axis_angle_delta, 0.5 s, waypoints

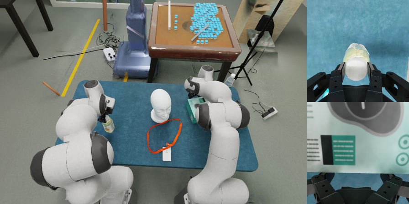R 688 -254 70, 0 0 -100, -28 96 0, 85. L 389 371 189, -2 0 -100, -100 2 2, 40. Camera -129 28 1169, 56 4 -83, 8 -100 1

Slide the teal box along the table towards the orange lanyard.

right position: -11.5 -1.9 0.6; rotation: 0.04 0.21 -0.98 1.5
left position: -12.9 2.8 1.1; rotation: 0.02 -0.84 -0.55 1.8; gripper: 0.1
